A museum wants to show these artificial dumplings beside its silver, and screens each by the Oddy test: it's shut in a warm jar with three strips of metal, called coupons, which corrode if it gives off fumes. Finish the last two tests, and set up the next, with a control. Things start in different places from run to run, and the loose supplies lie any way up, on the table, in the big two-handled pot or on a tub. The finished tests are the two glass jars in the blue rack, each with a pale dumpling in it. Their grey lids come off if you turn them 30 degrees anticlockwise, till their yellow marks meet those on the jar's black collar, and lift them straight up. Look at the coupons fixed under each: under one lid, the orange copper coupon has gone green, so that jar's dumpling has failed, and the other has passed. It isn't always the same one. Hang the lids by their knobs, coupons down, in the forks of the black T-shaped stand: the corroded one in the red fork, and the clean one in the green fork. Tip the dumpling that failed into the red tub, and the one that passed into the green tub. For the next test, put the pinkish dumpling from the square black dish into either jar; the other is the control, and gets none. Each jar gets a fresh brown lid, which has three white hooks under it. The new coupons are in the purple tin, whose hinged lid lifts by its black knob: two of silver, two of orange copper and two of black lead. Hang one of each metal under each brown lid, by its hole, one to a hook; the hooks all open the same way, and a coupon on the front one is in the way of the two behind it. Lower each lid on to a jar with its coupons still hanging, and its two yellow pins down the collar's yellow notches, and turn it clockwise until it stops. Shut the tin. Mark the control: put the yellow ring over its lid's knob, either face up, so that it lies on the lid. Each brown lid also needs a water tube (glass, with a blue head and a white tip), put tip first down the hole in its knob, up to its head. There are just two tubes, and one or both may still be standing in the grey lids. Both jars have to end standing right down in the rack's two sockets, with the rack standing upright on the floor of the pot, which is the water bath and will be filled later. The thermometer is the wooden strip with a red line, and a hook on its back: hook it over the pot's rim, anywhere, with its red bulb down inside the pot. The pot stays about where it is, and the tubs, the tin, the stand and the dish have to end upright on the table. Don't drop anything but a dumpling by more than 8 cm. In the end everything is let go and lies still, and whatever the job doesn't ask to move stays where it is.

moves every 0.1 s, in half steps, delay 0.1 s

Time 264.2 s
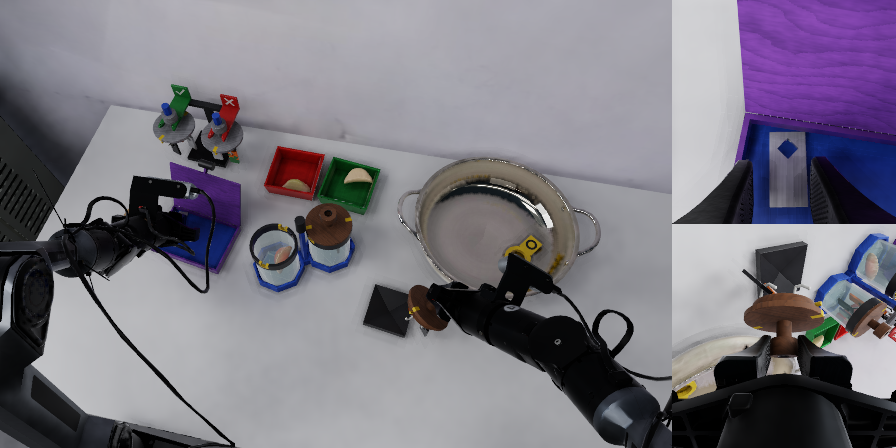C561 R532674318464578550416449518026 L424692363509575565599503483024

L503516497
L503516497
L503514497
L503510497
L503504495
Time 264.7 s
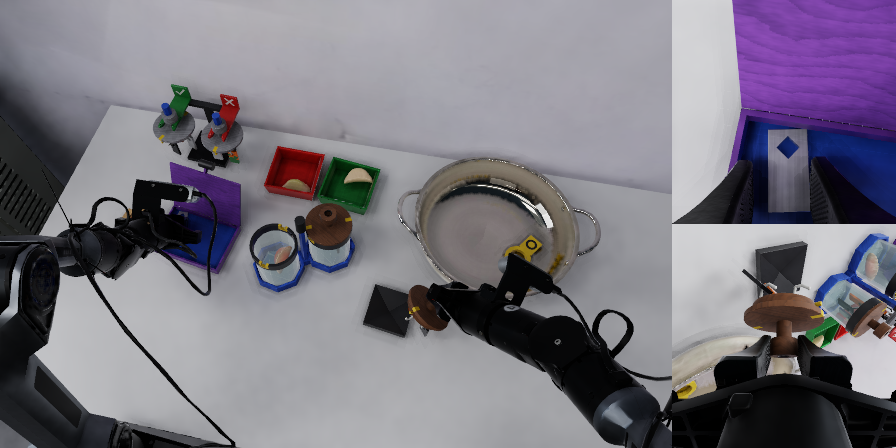C561 R532674318464578550416449518026 L424695363509575566599503483024

L503502495
L503502495
L503500497
L503500497
L503500497
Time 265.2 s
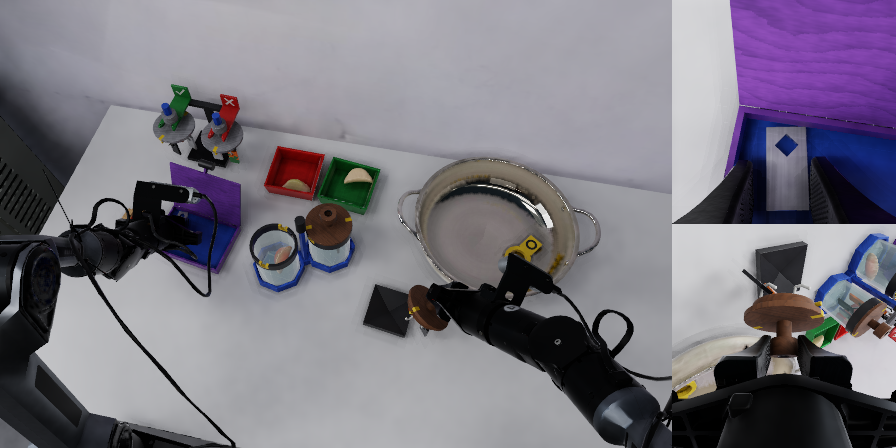C561 R532674318464578550416449518026 L424695363509575566599503483024

hold
hold
hold
hold
L500500500500502500494
L500500500500500500494
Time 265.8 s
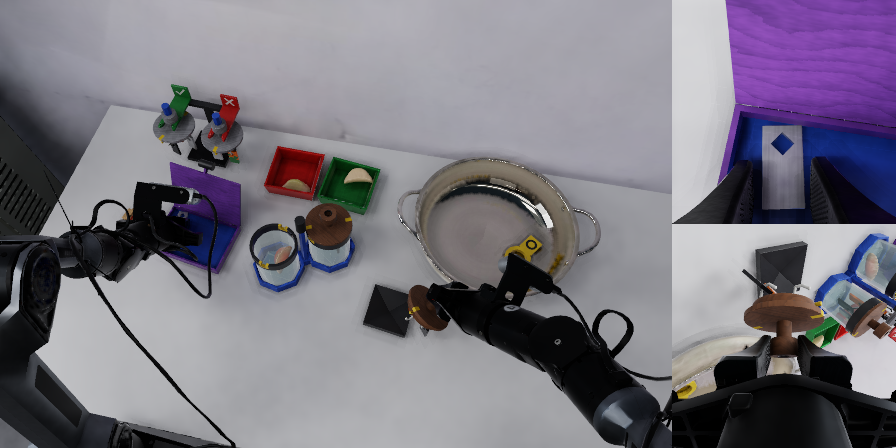C561 R532674318464578550416449518026 L425695363510574566599502483021

L500500498500500500488
L500500500500500500489
L500500500500500500490
L498500500500500500494
L498500500500500500494
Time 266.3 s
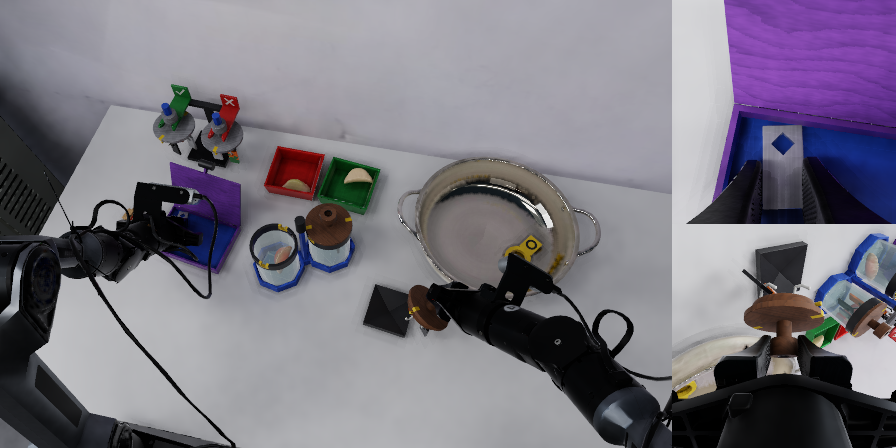C561 R532674318464578550416449518026 L425695363510574566599502483017

L498500500500500500494
L500500500500502502504
L500494500
L500486500
L500478498
L498472500
L496466501
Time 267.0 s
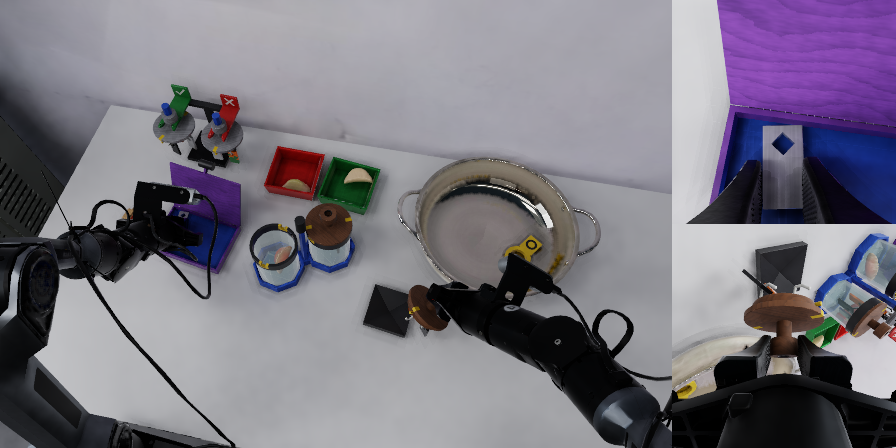C561 R532674318464578550416449518026 L425694362511575566598502481017

L497462503
L495460505
L493460508
L499452504506498499500
L502446502510498500500
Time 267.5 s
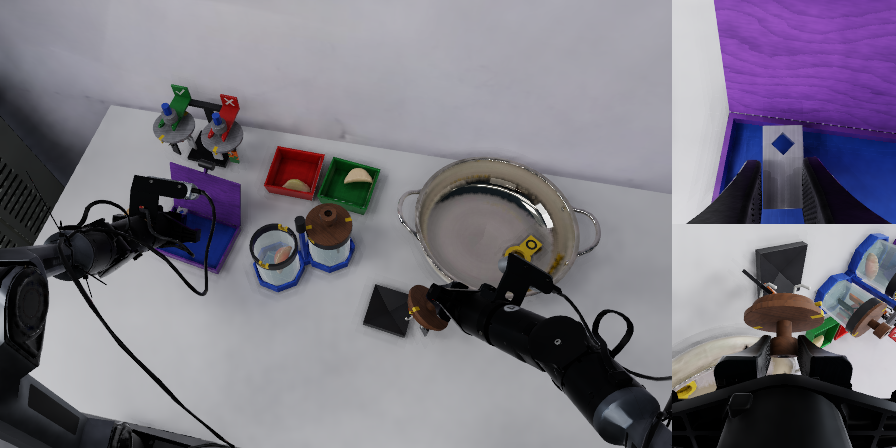C561 R532674318464578550416449518026 L426689361512575565598502480017

L526428486518504496500
L548420467523510493500
L582414443528522488500
L608408432533530485500
L628418421535538480500
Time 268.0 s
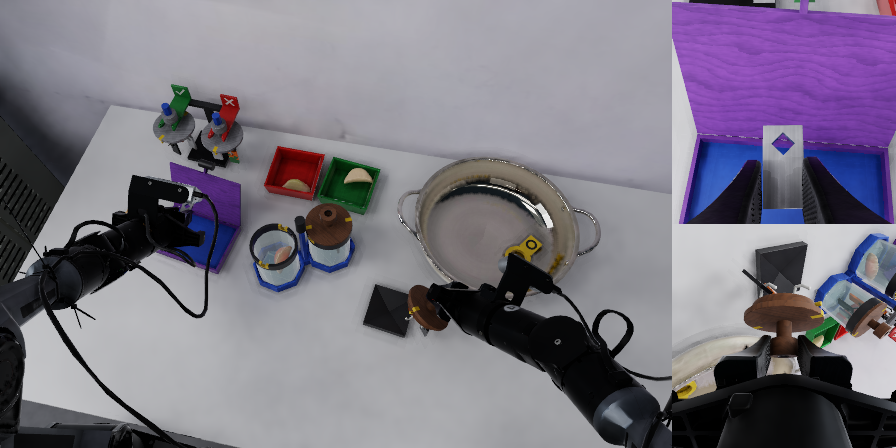C561 R532674318464578550416449518026 L435675355520565573596501473017

L637432415532540477500
L643450412527544476500
L644462409524546476500
L644474407520548479500
L644482407519548482500
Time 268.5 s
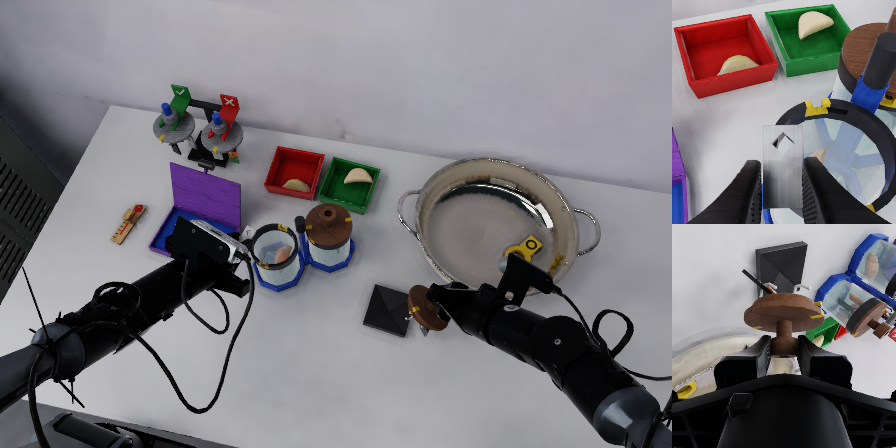C561 R532674318464578550416449518026 L467666335555546569580495440017

L642488408517548486500
L642498408514546489500
L638510411511542496500
L637518415510540498500
L624518432510530498500
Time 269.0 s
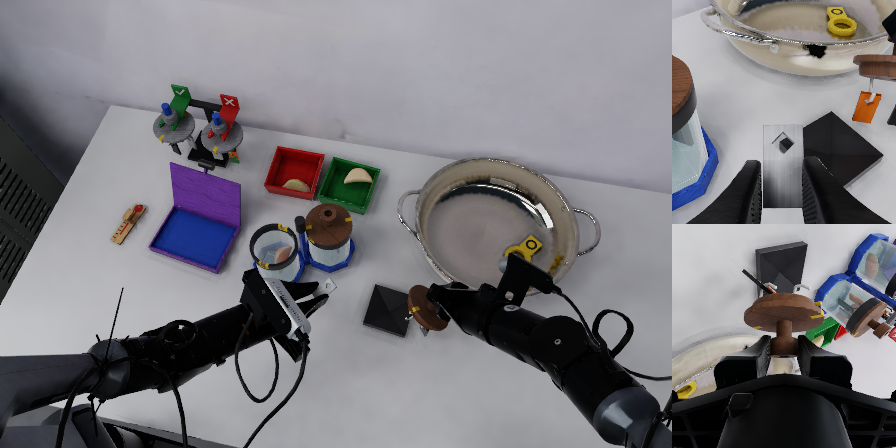C561 R532674318464578550416449518026 L494668316577539550556497417017

L611520447510524498500
L586514471508514498500
L567510489505508497500
L541502501
L524496505
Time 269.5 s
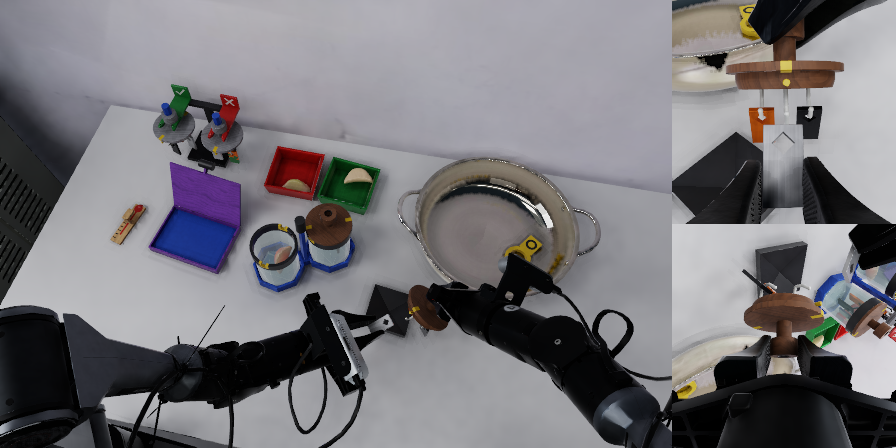C561 R532674318464578550416449518026 L513673307584538539542502409017

L511492506
L510490506
L509490504
L509490504
L507492505
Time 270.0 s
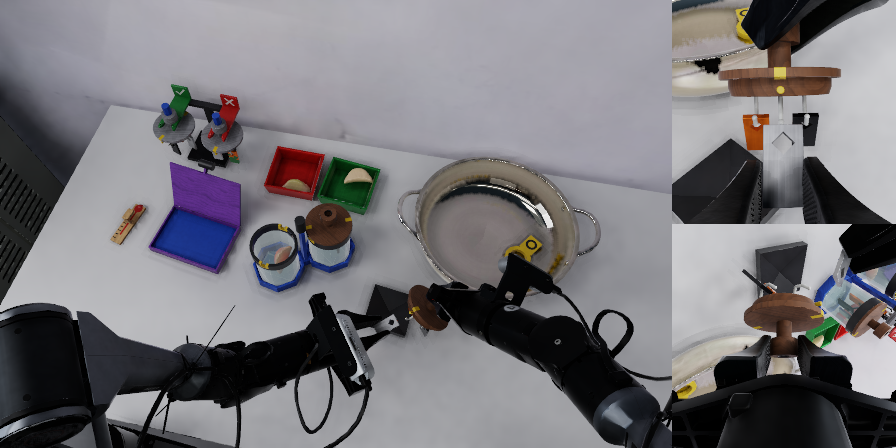C561 R532674318464578550416449518026 L514673307584537539542502409017

L503496503
hold
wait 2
L502502502498500500500
L507506505496502501500
L510508506494504499500
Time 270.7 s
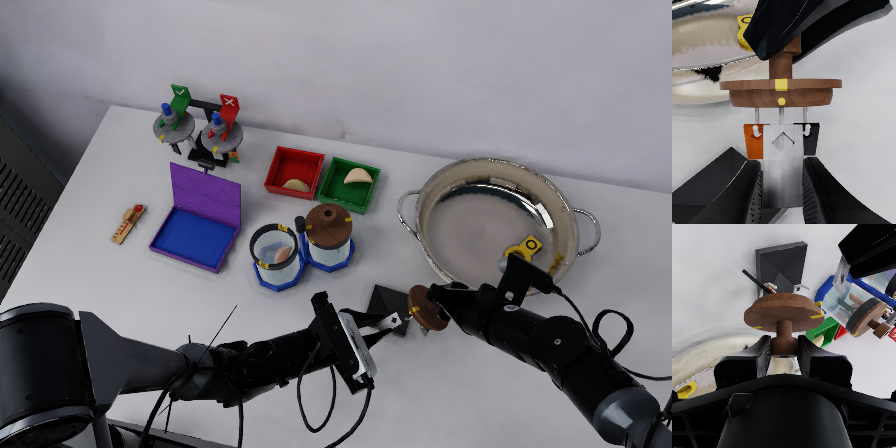C561 R532674318464578550416449518026 L515672308584536540542501409017

L511510506492506500500
L511512502492506500500
L513512501492506500500
L513512501494504501500
L513510503494504501500
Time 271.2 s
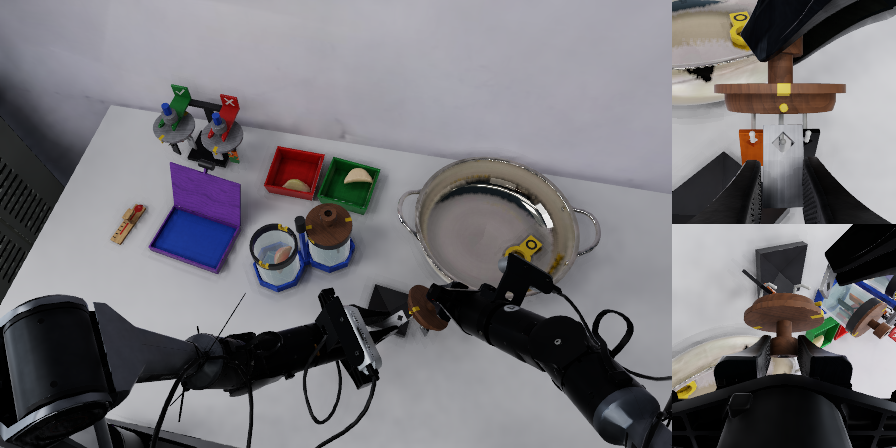C561 R532674318464578550416449518026 L518674309586537536540497408017

L511510504
L507514503
L504516501
L504516501
L504514501
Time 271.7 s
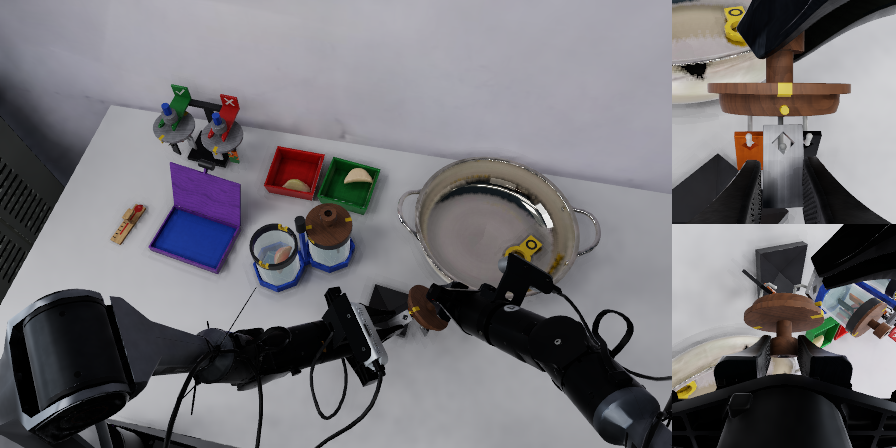C561 R532674318464578550416449518026 L520676310586538535539496408017

L502512502
L502510500
L502510500
L502508500
hold
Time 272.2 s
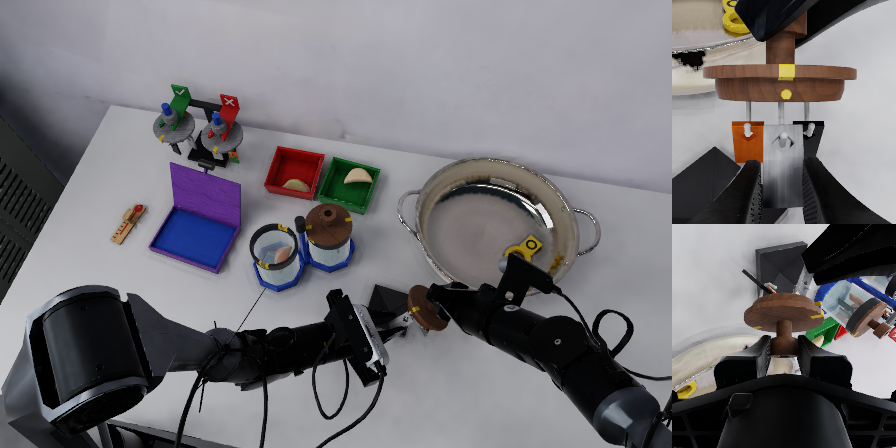C561 R532674318464578550416449518026 L520679310586538534539495408017

hold
hold
hold
L500500500502500500514
L500500500502500500507
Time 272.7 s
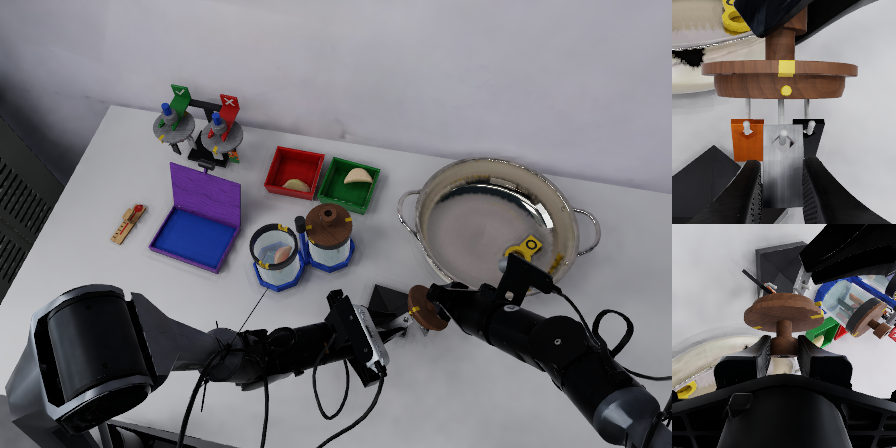C561 R532674318464578550416449518026 L521679310586538534539495408019

hold
hold
hold
hold
hold
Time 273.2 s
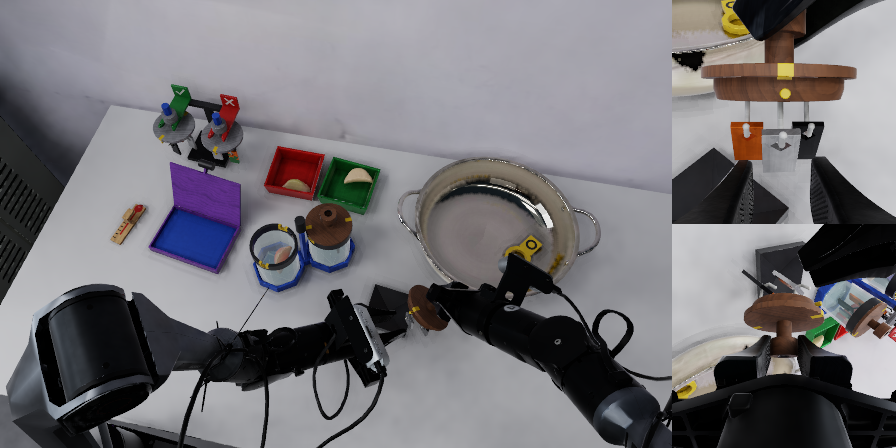C561 R532674318464578550416449518026 L521679310586537534539495408024

L496500499
L494498499
L477494491
L459490482
L445482475
L441474474
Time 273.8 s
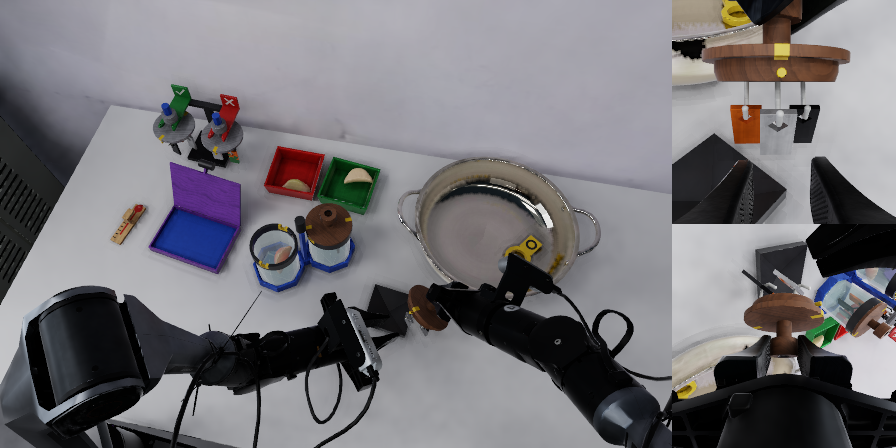C561 R532674318464578550416449518026 L516679308586539534539495408024

R500496500502498498490 L433468484505496503500
R500492500 L427464493510492506500
R500478498502496498490 L410458507516486515500
R497464497503496497490 L394454519519480522500
R490434490507490494490 L379450528516474527500
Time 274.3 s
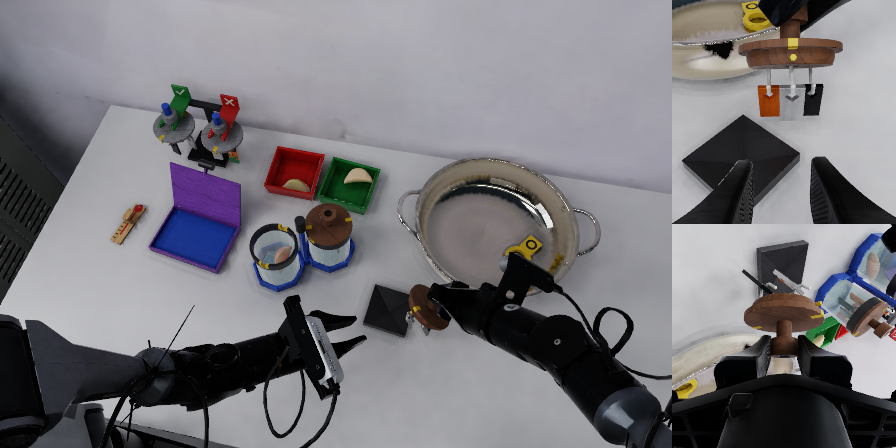C561 R533673318464579550415450518026 L503670306583538540542503409024

R486412483510486492490 L372450534513470530500
R475394471514480487490 L370452534500468529500
R471386459515476484490 L372454532491468526500
R448394466519472482490 L381452528482470520500
R429406476520470479490 L389448526476472513500
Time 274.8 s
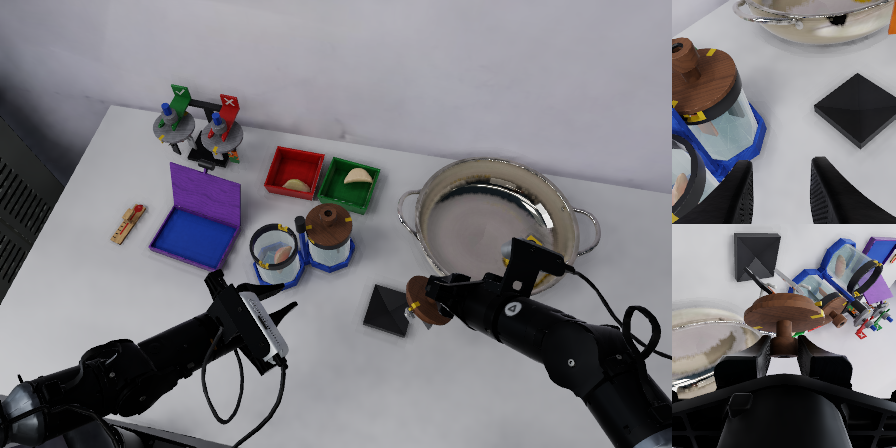C561 R528654313463577553411455503026 L478657314565548559559518421024

R406432500524470476490 L400452522477474507500
R394452519525470476490 L415454514478480501500
R387476537525468474490 L428456509482482494500
R383490548527466476490 L433454511485482489500
R384492558527466476490 L435454512491482486500
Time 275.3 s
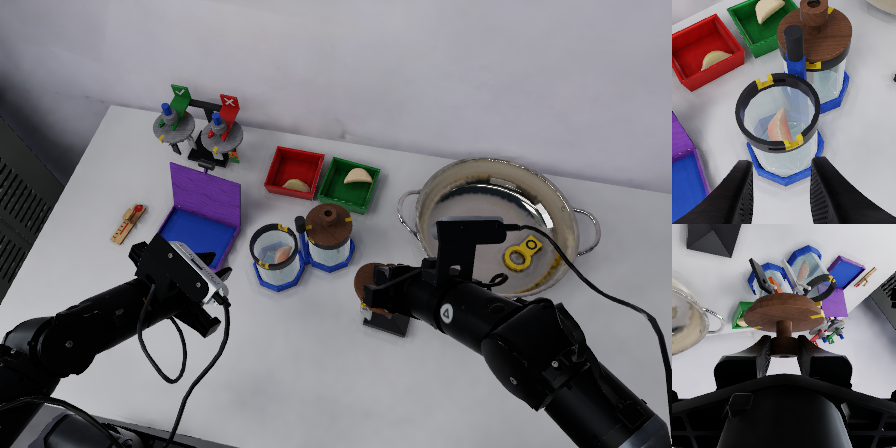C561 R508644314463575555407471476026 L456648322549558565574511434024

R385492562530466477490 L437450514497482484500
R388490569528468478490 L442450515503482485500
R391490573528468478490 L444450514505484487500
R394492576526470480490 L454454512508486488500
R396496578526470480490 L461458510508488490500
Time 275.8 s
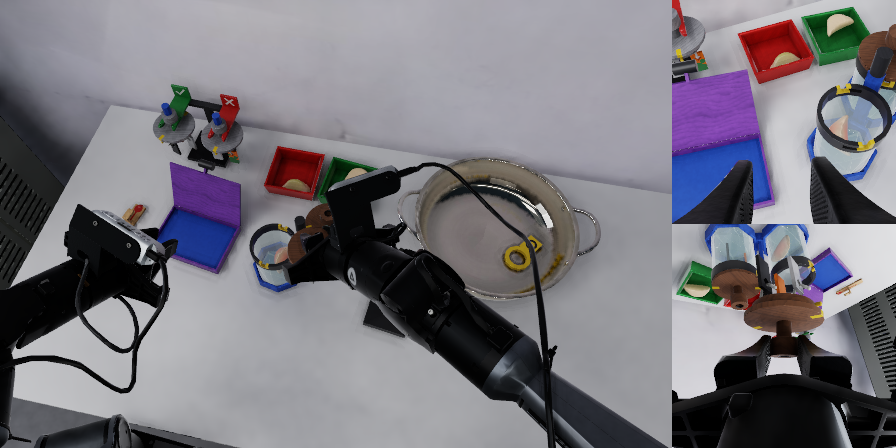C561 R486645327462571559412491453026 L440639326541555573586504449024

R411512569521476483490 L482470504507496492500
R424528557517480486490 L500482500
R451540537512484489490 L511492496499504496500
R466542524510488492490 L513494495499504496500
R480522512509492496490 L511496496499506496500
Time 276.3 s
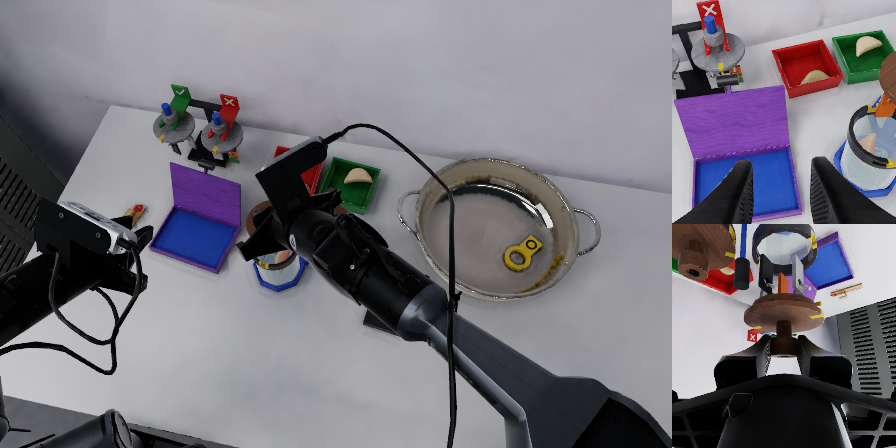C561 R471651339460570560419505441026 L435635328537551578589505455024

R487504507508494500490 L511498496497504497500
R492494502506496501490 L509496496
R494496499 L506498499
R496498499 L504500499
R496498499
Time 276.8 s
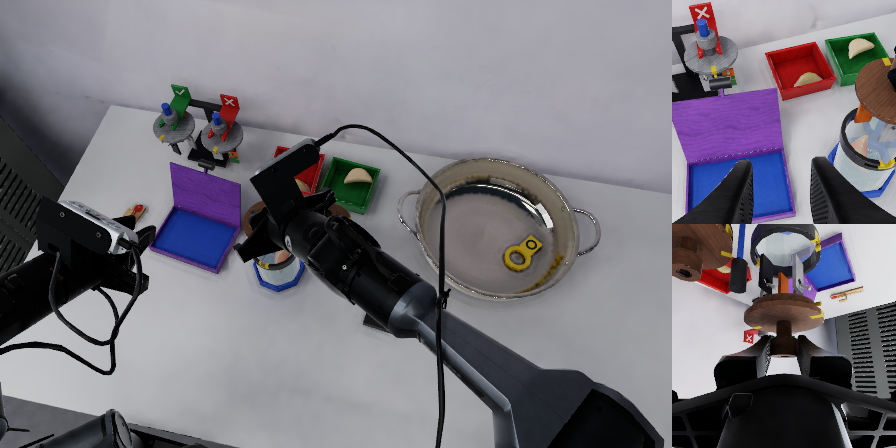C561 R470653340460569561421507440026 L436634327539551577588504453024

R496498499
hold
hold
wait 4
R498510500
R494520499
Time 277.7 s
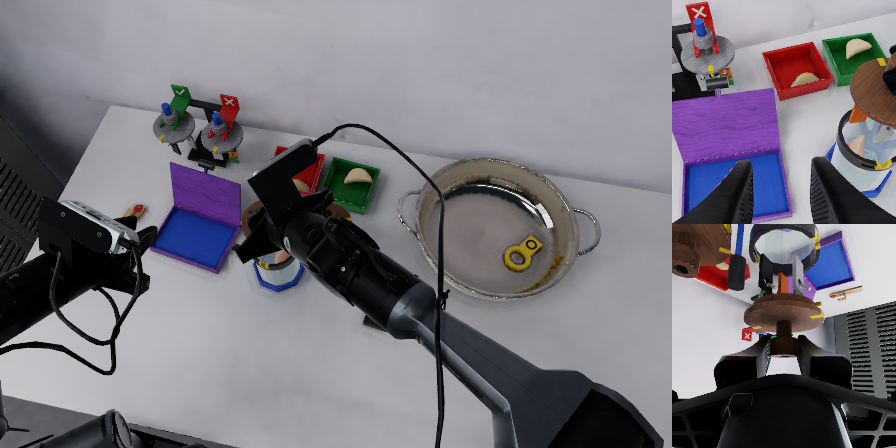C561 R469653340459568561421508439026 L436634327539551577588503453024

R494534499
R496546501
R498550502
R500548502
R505540505
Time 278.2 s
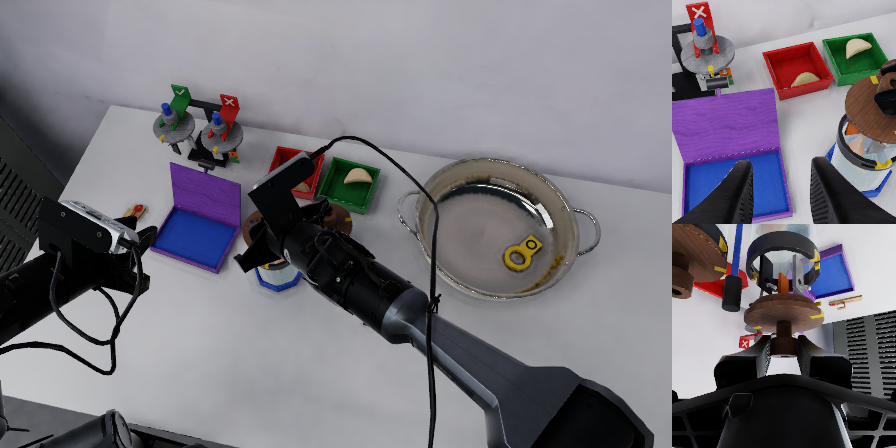C561 R469660340459568561422509438026 L436634327539551577588503453024

R510534508
R508532508
R506532507
R506522507497506503490
R508514507497506503490
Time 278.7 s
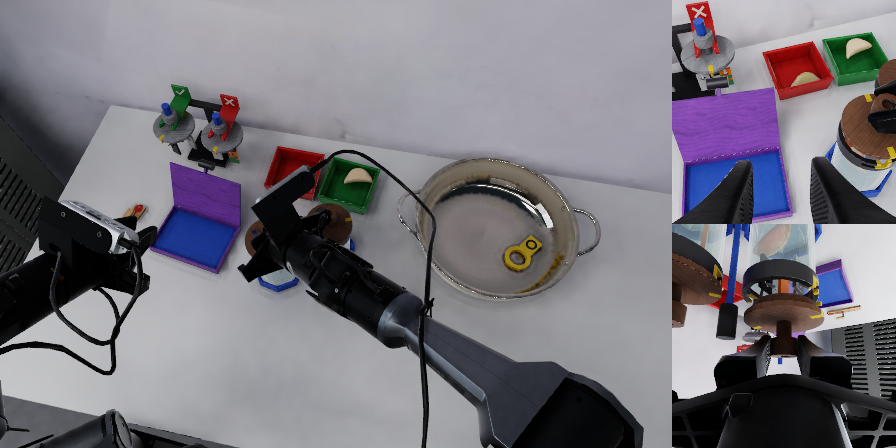C561 R468667339459568561422509437026 L436634327539551577588503453024

R508506507
R506504507
R506504507
R508504507
R505502505
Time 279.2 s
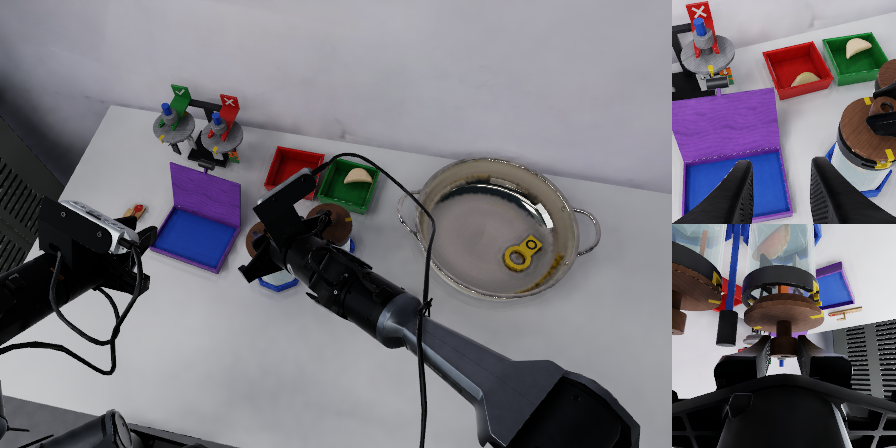C561 R469667340459568561422508438026 L436634327539551577588503453024

R505502503
hold
hold
hold
hold
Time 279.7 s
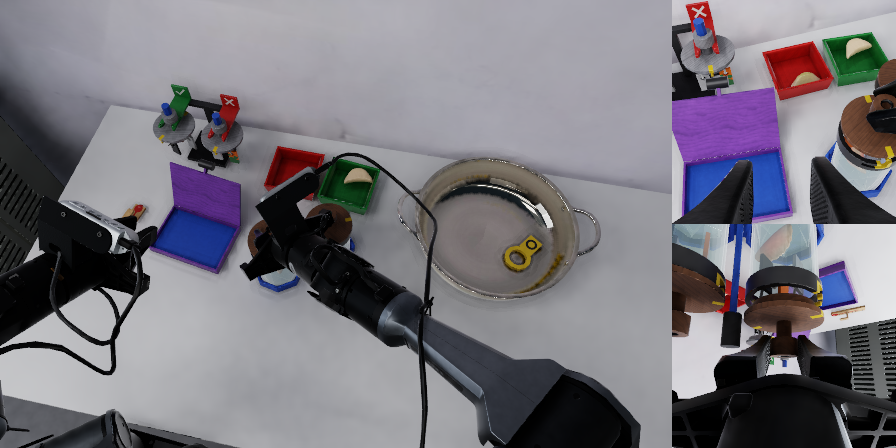C561 R469668340459568561421507439026 L436634327539551577588503453024

R500502500
R500504502
R500506500
R500508500
R500512500
R498516500
R498518500
R498520500
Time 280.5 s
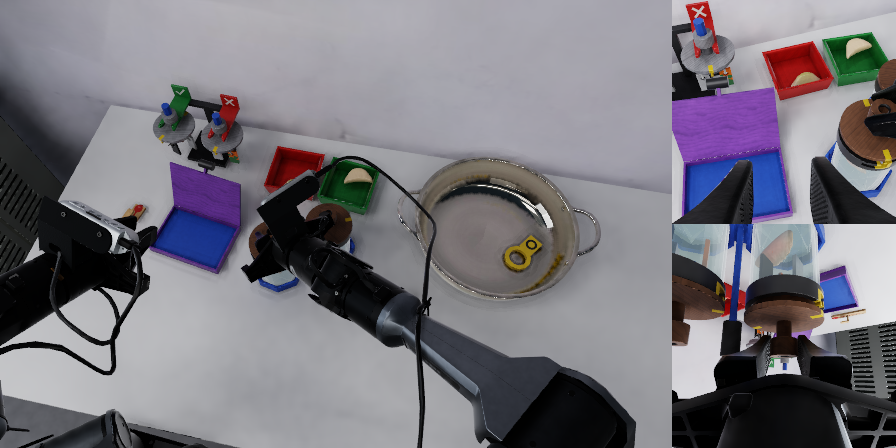C561 R469670340459568561421507439026 L436634327539551577588503453024

R500512500
R500504500
R500506500
R500506498
R502506498
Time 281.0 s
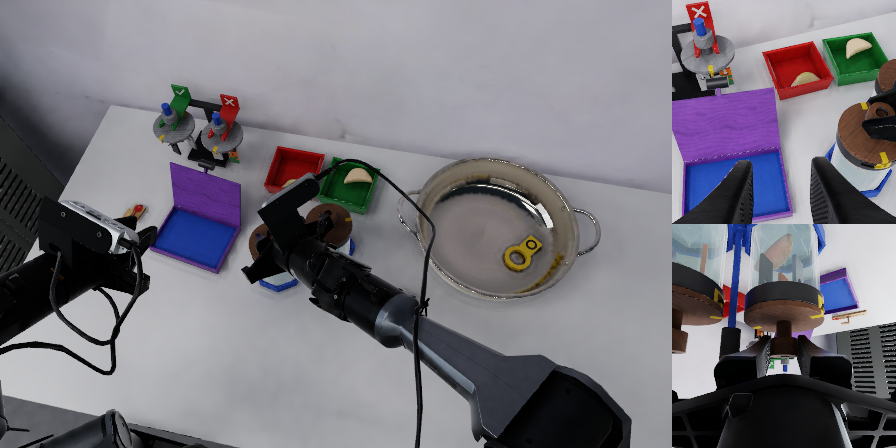C561 R469671341459567561421507440026 L436634327539551577588503453024

R500506498
R500506500
R502506500
R502504498
R502504500
R502504500
R502504500
R500504500
hold
R500504498500500498509
hold
R500504498498504498500
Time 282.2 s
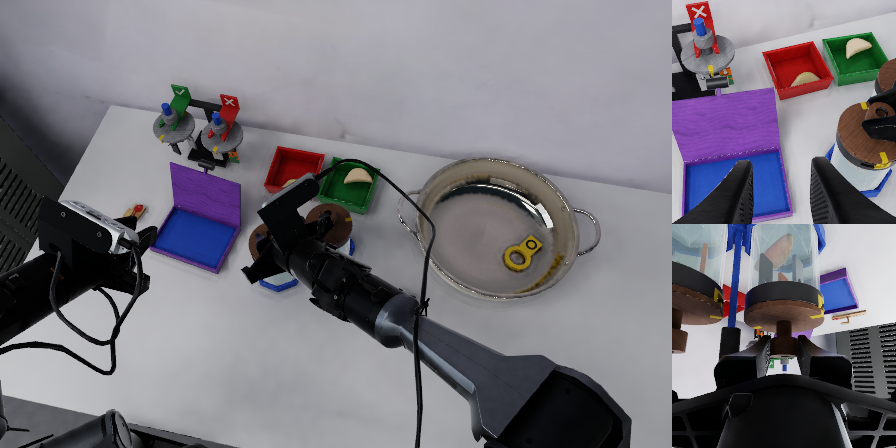C561 R469671341459567561421507439026 L436634327539551577588503453024

R497502497498508498500
R500504498498514498500
R502502498500520498500
R502502500500530498500
R502502500498540498500
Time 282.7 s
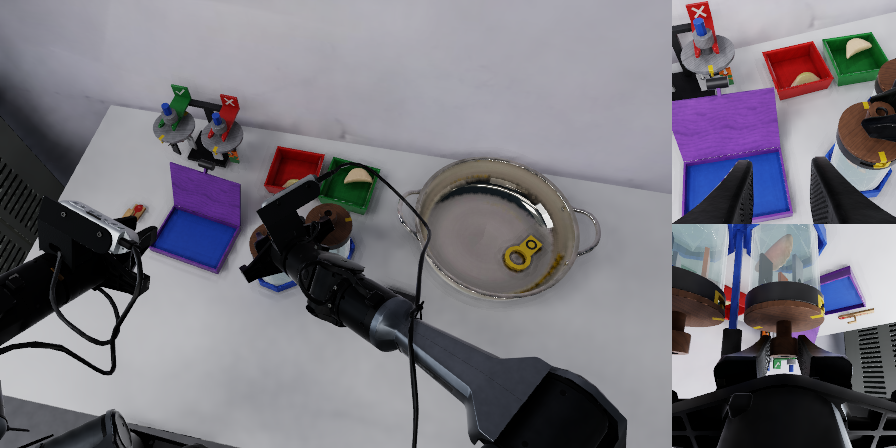C561 R469671341465568565415507447026 L436634327539551577588503453024

R502502500498550500500
R502500500498558500500
R506502501498566500500
R506502499498566502500
R507502496498562502500
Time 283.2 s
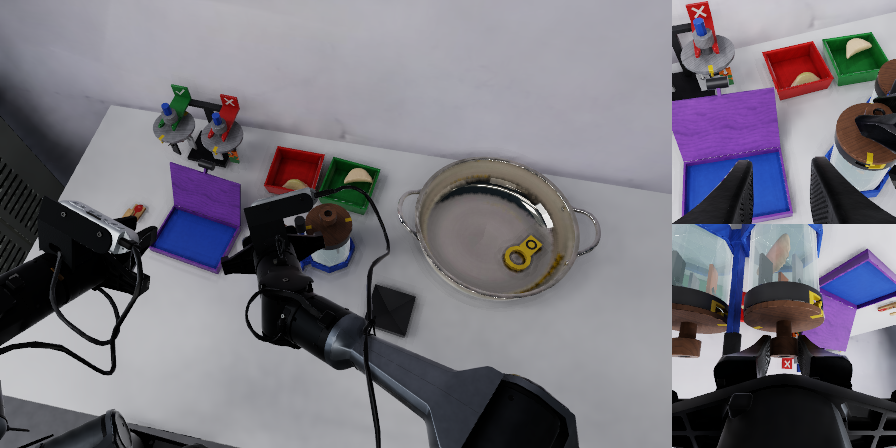C561 R469671343488568572403507477026 L436634327539551577588503453024

R507502496498558502500
R507502496498546502500
R505502495498534502500
R505502495498520502500
R503502495498512502500
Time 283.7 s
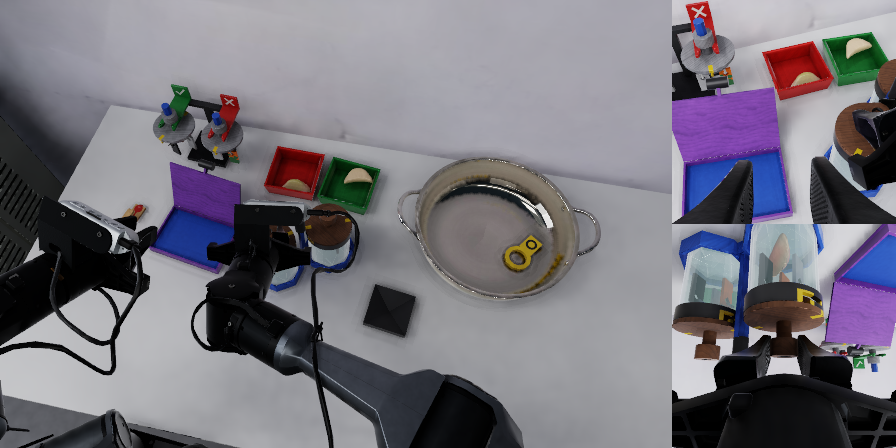C561 R470671344511568573401507508026 L436634327539551577588503453024

R501502496498506502500
R501502496
R501502496
R501502496
R501500496
R501502496
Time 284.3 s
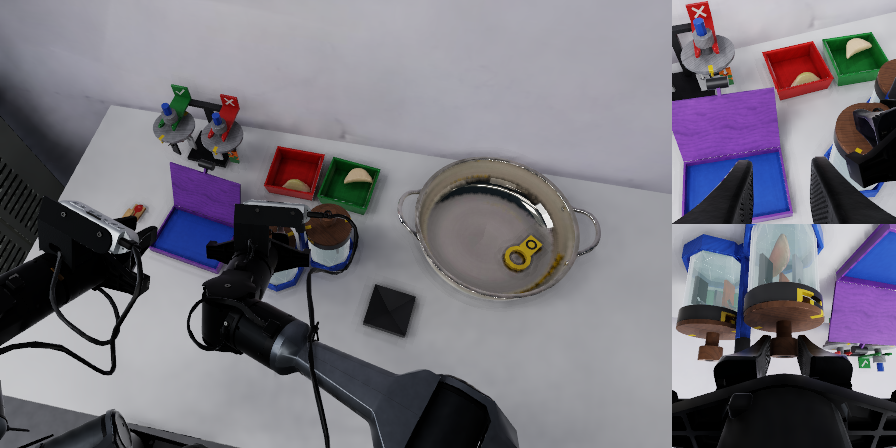C561 R470671344513568572401507511026 L436634327539551577588503453024

hold
hold
R500500498500502500514 L502504510493504497520
R500500498500502498514 L502510520487508495520
R499492494500500500508 L505518542472510496510
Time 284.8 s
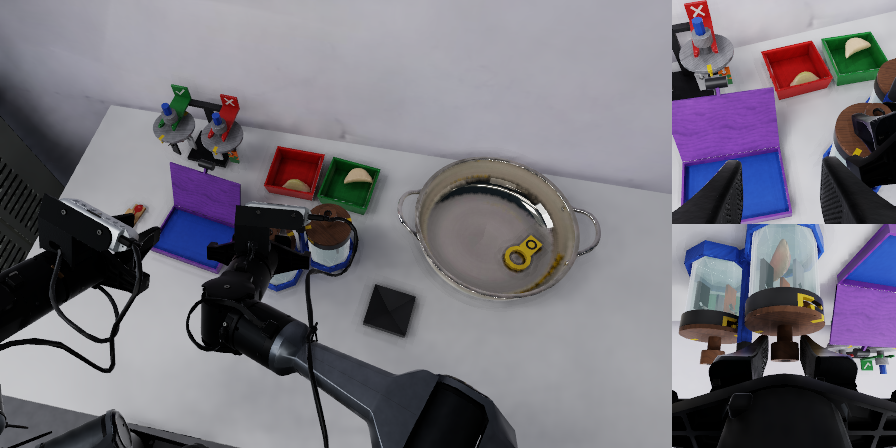C561 R471673343514569571401507513035 L436635328540552575588502452038

R496472493 L506526558462512496500
R493454477505498503500 L509538588450508507500
R494440462 L508550611444504516500
R498438455504496501500 L505562636448490532500
R503442456502494500500 L502570651454478543500
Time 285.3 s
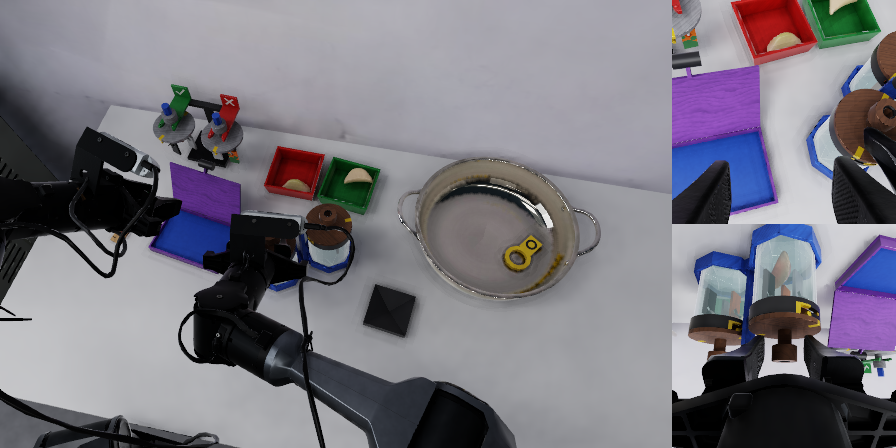C561 R470671338515570570401508513039 L439642345544574550583487446043

R532450458497492495500 L501570645469472544500
R558456457492490490500 L501568635480468541500
R599460448482486483500 L500562602490474531500
R624464440477480480500 L500554578494482522500
R645466434472476484500 L497530544498490511500
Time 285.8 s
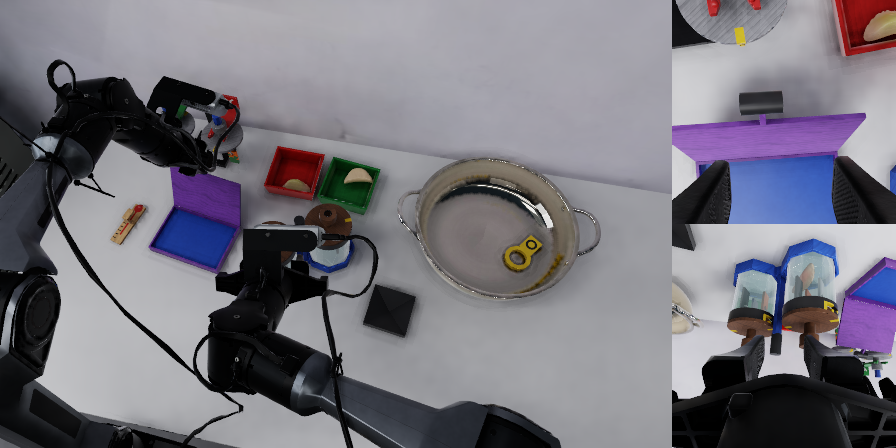C561 R480665326516574565401515507039 L441658370515593535592500462043

R656470435469474488500 L497508523503494505500
R658472437471472496500 L496494511504496501500
R658474437472472502500 L498490509
R658476437479476509500 L500490508
R658478437486480513500 L499492506
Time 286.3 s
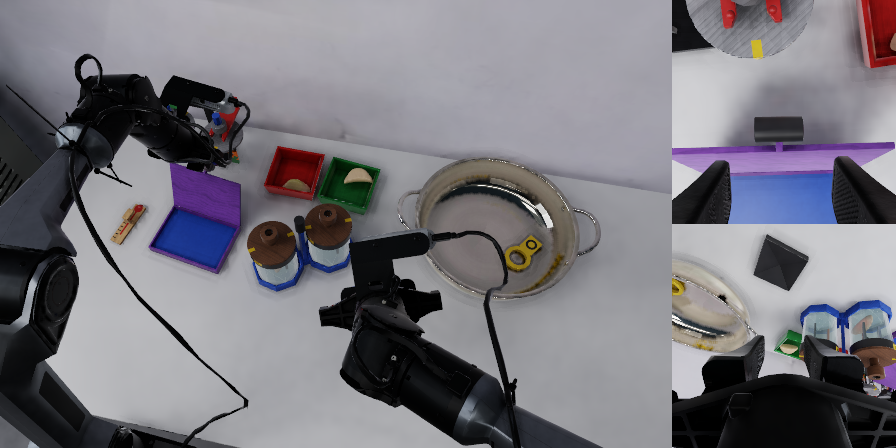C561 R514660310513587548403521489039 L441662374511594534593502465043

R659478439498490517500 L499494506
R659478441506498519500 L499494506
R656476444518512519500 L499496504
R654476446526520515500
R647476452532532507500
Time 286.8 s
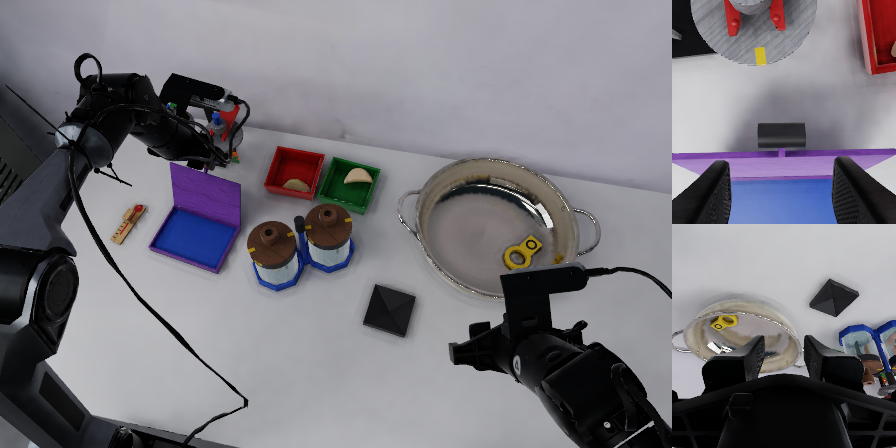C561 R548657296503589545401508491039 L441661375511593535594503465043

R644476455533540501500
R631478461530546496500
R621478463527546492500
R598480472521540491500
R583480478516534490500
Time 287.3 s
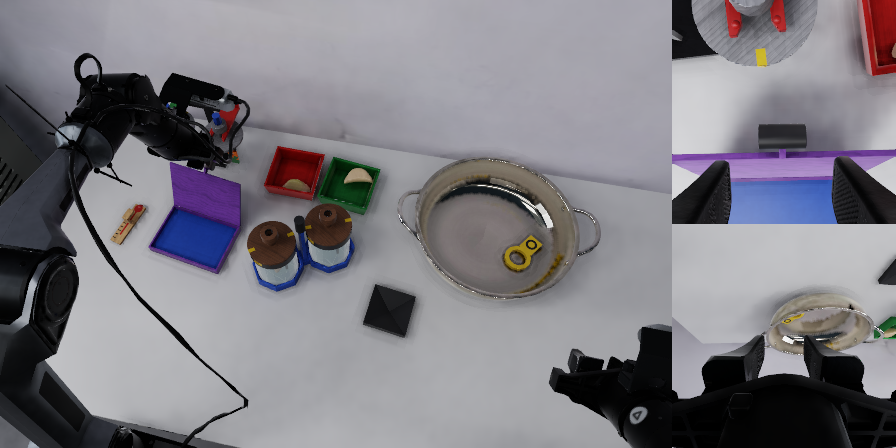C561 R576654288518582555403505524039 L441661375511593535594503465043

R551484489512520491500
R526486498510508492500
R513486503508502492500
R507486505507500492500
R507486505507500492500
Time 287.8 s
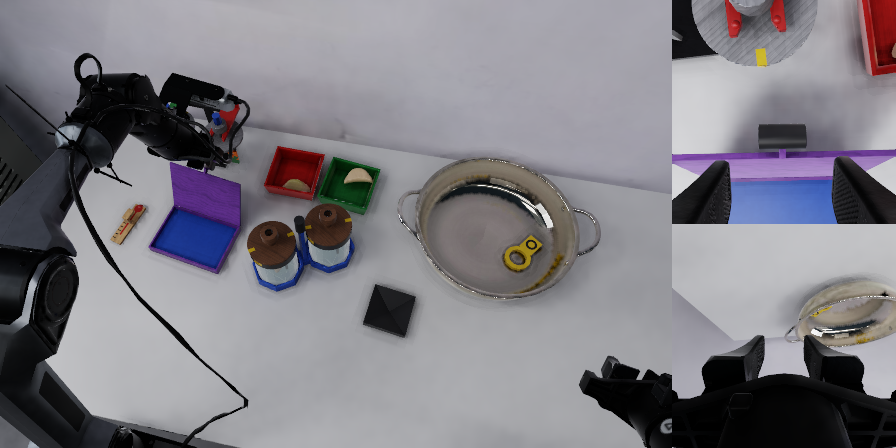C561 R583654286525580555407505536039 L441661375511593535594503465043

R507486505507500494500
R507488505507500494500
R505494503
R502496502
R502500500
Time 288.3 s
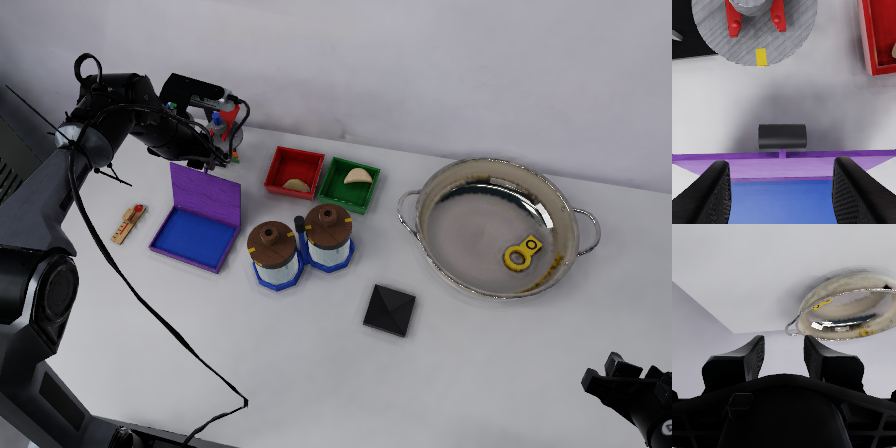C561 R584652287527577558407506536039 L441661375511593535594503465043

hold
hold
hold
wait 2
L503512505
L504526511
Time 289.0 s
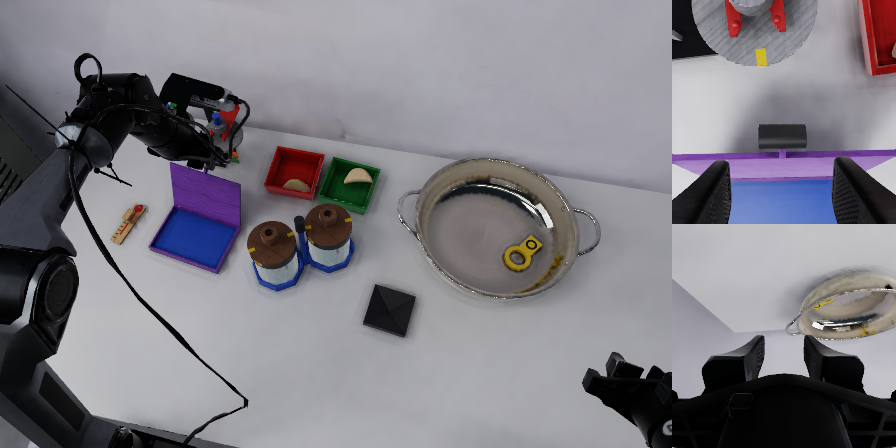C561 R584652287527577558407506536039 L441661375511593535594503465043

L505540515
L508556517
L509560512
L509556512
L508540507
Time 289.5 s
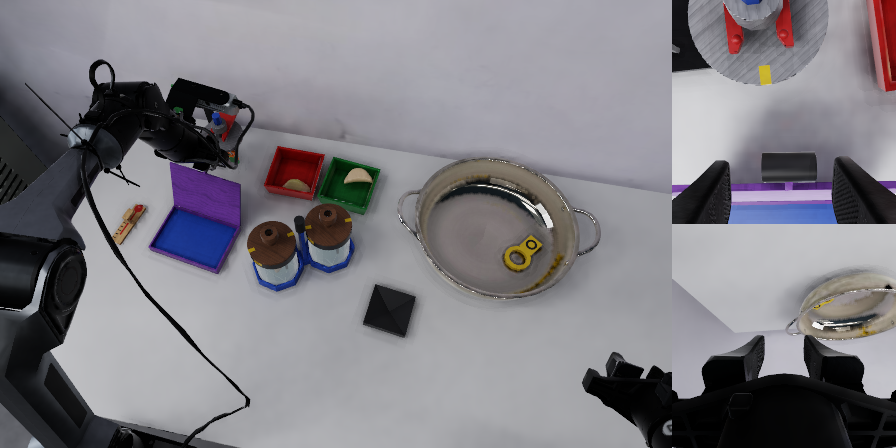C561 R584652287527577558407506536039 L441668378510592537594504465043

L506526501
L505518497
L503516497
L503516497
L503516497
